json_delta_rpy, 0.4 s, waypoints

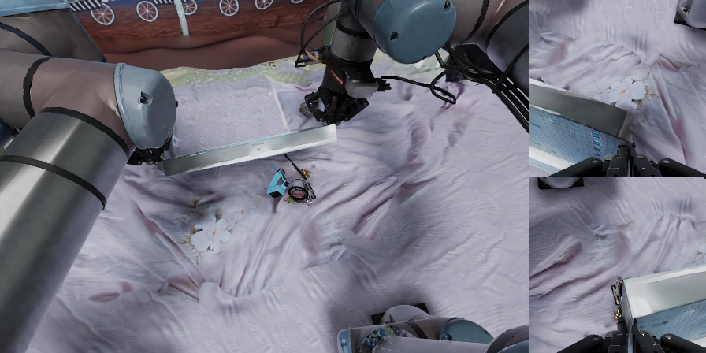R 467 -173 284, -23 11 -97, 14 99 8, 5. L 448 188 304, -19 -16 -97, -31 95 -9, 4. Camera 162 36 785, 40 -9 -91, -21 -98 0

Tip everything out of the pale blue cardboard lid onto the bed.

{"right": {"position": {"x": 28.3, "y": -0.1, "z": -18.5}, "rotation": {"roll": -0.1, "pitch": -9.4, "yaw": 0.3}, "grip": 0.00}, "left": {"position": {"x": 23.2, "y": 1.0, "z": -21.3}, "rotation": {"roll": 0.3, "pitch": -9.0, "yaw": 0.3}, "grip": 0.00}}
